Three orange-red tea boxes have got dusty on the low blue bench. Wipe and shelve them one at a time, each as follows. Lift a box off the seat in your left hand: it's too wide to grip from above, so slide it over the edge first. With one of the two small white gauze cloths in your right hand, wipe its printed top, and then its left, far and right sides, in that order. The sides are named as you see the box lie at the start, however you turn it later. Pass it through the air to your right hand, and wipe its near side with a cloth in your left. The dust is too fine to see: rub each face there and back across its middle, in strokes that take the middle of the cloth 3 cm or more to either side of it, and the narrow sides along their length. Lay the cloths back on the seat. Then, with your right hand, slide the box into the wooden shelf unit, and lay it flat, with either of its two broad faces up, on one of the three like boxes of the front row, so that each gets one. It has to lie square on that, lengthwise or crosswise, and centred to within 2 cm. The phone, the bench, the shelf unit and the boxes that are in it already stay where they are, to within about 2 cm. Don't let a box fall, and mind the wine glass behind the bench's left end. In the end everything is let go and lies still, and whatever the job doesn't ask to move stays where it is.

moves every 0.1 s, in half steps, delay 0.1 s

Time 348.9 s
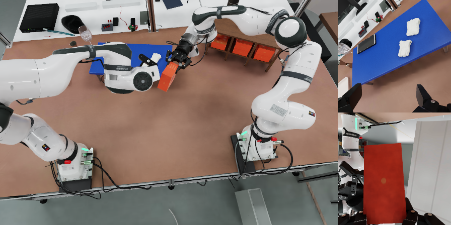C564 R496695408457500410590514458050e623650417 L451702410480570569581552471088e364609319

R519512514 L583456383561532453500
R515508511 L614474418551536446500
R507504507 L638492440541540444500
L636506462529538448500
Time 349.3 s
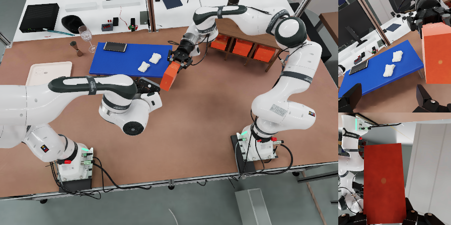C564 R498696410458501409589517459050e624650417 L468694391508546588587540472088e359610309

L627518478516534455500
L593526499507522470500
L565526516500514482500
L549526539499508492500
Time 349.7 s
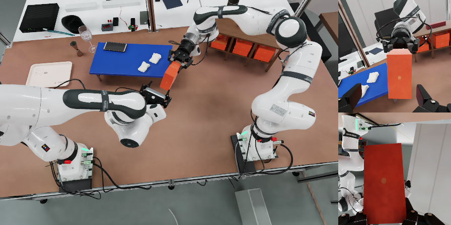C564 R498696410458501409589517458050e624650417 L484695387530531590589524462088e365610313

L539524554498504496500
L536528562
L534530563
L532530561
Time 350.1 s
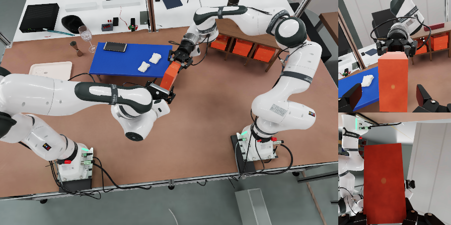C564 R498697410458500409589517458050e624650417 L489697395532531590589523460088e371610320

L533530559
L528524547
L525520536
L518512520
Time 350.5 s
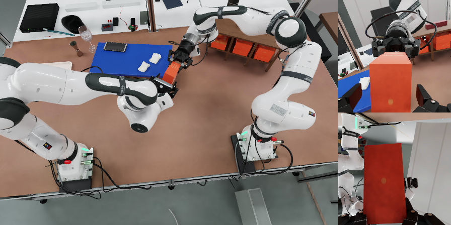C564 R498696409458500409589517459050e624651417 L492701404532532589589522460088e375612328

L511504507
L508500501
L506496499502504496500
L504496498
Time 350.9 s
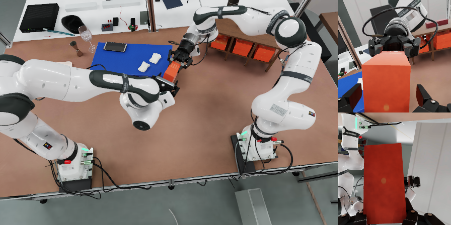C564 R498696410458500409589517459050e624651417 L494702406531533589589522460088e377613331

L504498498
hold
hold
L498504498
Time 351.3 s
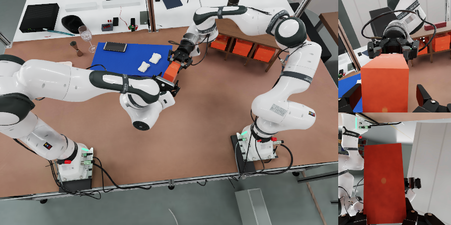C564 R498696410458500409589517459050e624651417 L495702406533531589589521460088e377613331

L496506498
L496506498
L496504498
L498502498
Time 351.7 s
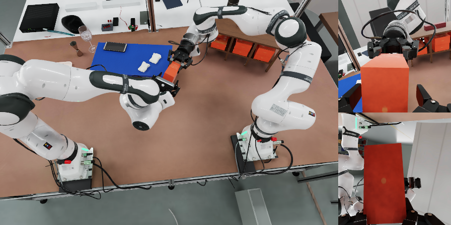C564 R498696410458500409589517459050e624651417 L495702406533531589589521459088e377613331

hold
hold
hold
L498498498500500500460
L498498500500500500460
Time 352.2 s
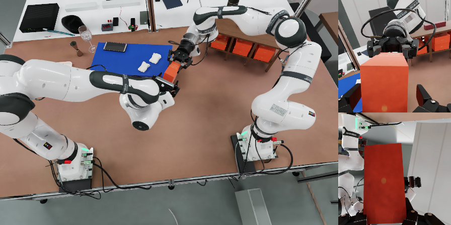C564 R498696410458500409589517459050e624651417 L494702406533532589589521459088e377613331

L498498500500500500460
L498498500502500500460
L498498498502500500460
L500496498502500500460
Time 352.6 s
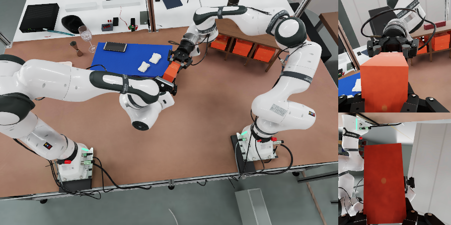C564 R498697410458500409589517458050e624651417 L494703406533532589589521459051e377613331

L500496498502500500460
L500496498502500500460
L500496498
L500496498
L500496498
L500496500
L500496500
L500496500
L500496500
L500496500
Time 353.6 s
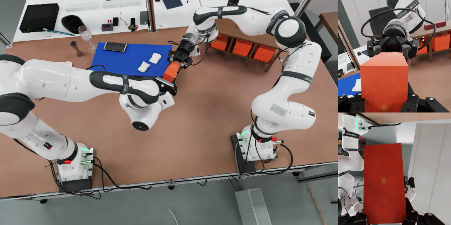C564 R498697410458500409589517459050e624651417 L494703406533531589589521459051e377613331

L500496500
hold
R502498500498500500539
R502498500498500500539
R502498500498500500539
R502500500498500502533
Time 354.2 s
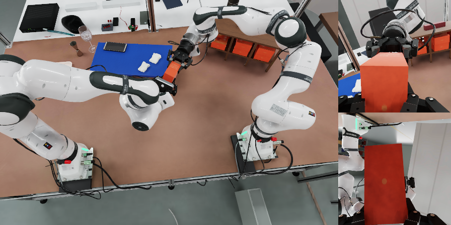C564 R498696410458500409589517459061e624651417 L495702406534531589589521459051e377613331

R502500500500500502521 L496500502
R502500500500500502509 L496500504
L496500504
L496500502
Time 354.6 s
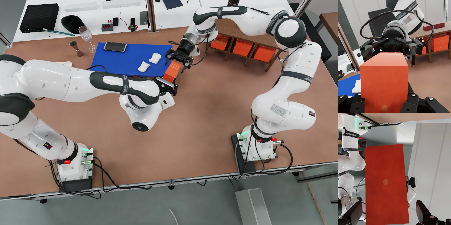C564 R498696410458500409589517458088e624651417 L495702406534531589589521459051e377613331

L496500502
L496500502
L496500502
hold
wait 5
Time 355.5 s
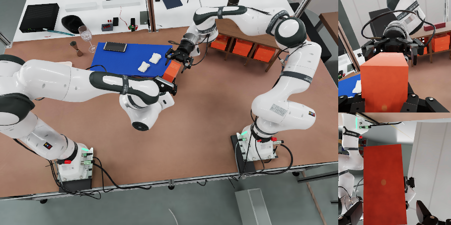C564 R498696410458499409589517458088e624651417 L494702406534530589589522459051e377613331

R500504502506500497500
R500508504513502495500
R499514508525504490500
R501520510538506485500
R499526510548508480500
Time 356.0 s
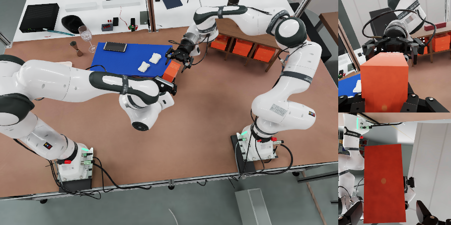C564 R498696411457501410589518458088e624650417 L494702406533531589589521459051e377612331

R497530506554508477500
R496536496557508475500
R497544488555508475500
R499546486550508477500
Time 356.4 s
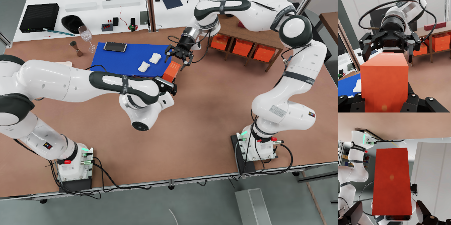C564 R496697413454520413588521458088e624642411 L494702406533531589589521459051e377612331

R503546488544506480500
R507540493534504485500
R508532499525504488500
R510526503519504492500
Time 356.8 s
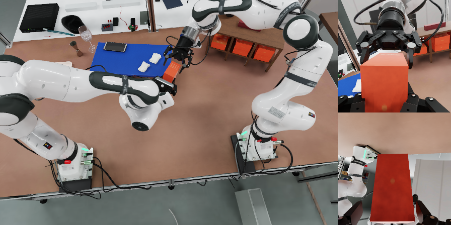C564 R495700410454536418589521460088e622633404 L494702406534531589589521459051e377612331

R508522505515502493500
R508520505513502493500
R506518505513502493500
R504514502511502495500
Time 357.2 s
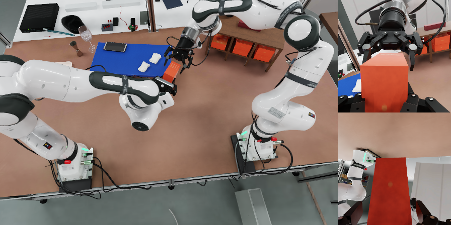C564 R496701411454539420589521459088e622632403 L494702406534531589589521459051e377612331

R504508500509500495500
R502504500506500497500
R502502500
hold
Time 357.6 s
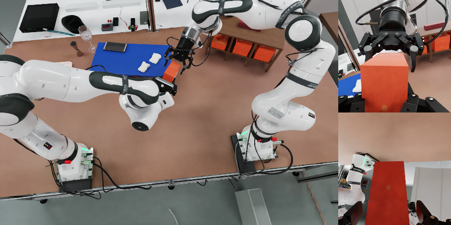C564 R496703411455543422589521460088e621630401 L494702406533531589589521459051e377612331

hold
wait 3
R496498500
R496498500
R496498500498500502460
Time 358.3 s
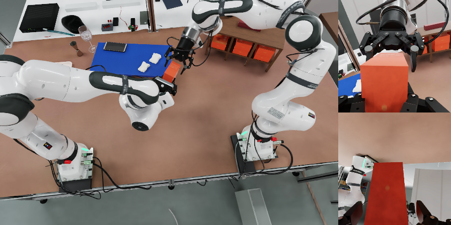C564 R497703411455544422589521460088e621630400 L494702406533531589589521459051e377612331

R496498500498500502460
R496498500498500502460
R496498500498500502460
R496498500498500502460
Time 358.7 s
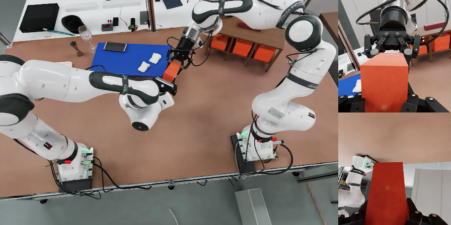C564 R497703411455544422589521460054e621630400 L494702406533531589589521459050e377612331

R496496500498500502460
R496496500498500502460
R496496500498500502460
R496496500
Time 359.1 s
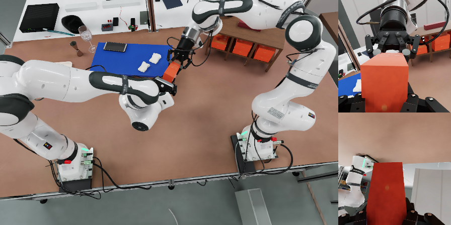C564 R497703411455544422589521460050e621630401 L494702406533531589589521459050e377612331

R496496500
R496496500
R496496500
R496496500
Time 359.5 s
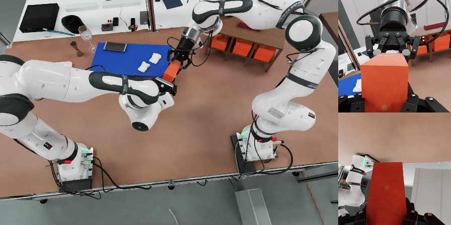C564 R497703411455543422589521460050e622630401 L494702406533531589589521459050e377612331

R496496500
R496496500
R496496500
R496496500 L502500502500500500527
R496496500 L502500502500500500527
R496496500 L502500502500500500527
R496496500 L502500502500500500522
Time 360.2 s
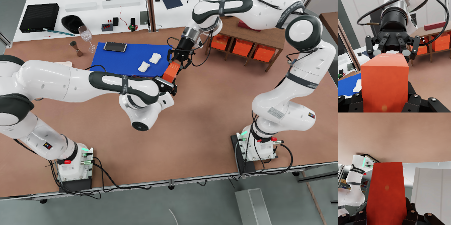C564 R497703411455543422589521460050e622630401 L494702406533531589589521459062e377612331

R498496502 L502504500500500500510
R500498504 L502506500
R500498504 L502506500
L502506500
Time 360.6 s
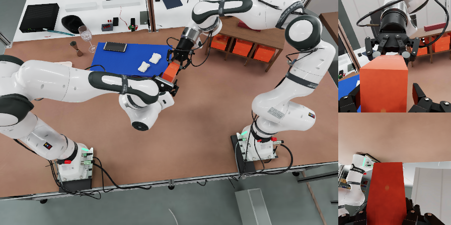C564 R496703411455543422589522460050e622630401 L494701406533531589589521459078e377612330

L502506500
L502506500
L502506500
L502506500
L502506500
L502506500
L497502488
L492498477
R502500500 L479486448498500502500
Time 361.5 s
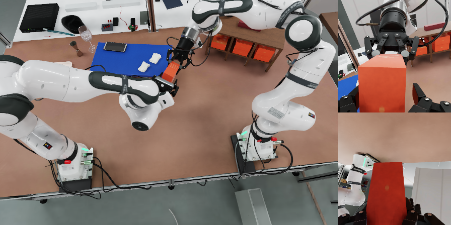C564 R496703411455543422589522460050e622630401 L494702405534531589589521459078e377612330

R504502500498500498490 L461474422
R510514503489504493490 L422464433493488513500
R518526506479508488490 L388454453488480521500
R525542508465516483490 L348454498477472534500
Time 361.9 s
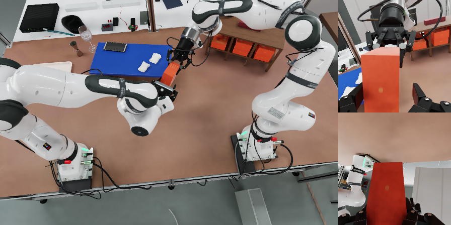C564 R497704411455543422589519458050e622631402 L490702398529537588589523461078e374611325

R533552507454520480490 L324458538468468541500
R536558505446524479490 L315472569458468544500
R534558503444526481490 L319488586448470543500
R528556503443528483490 L344516600440476537500
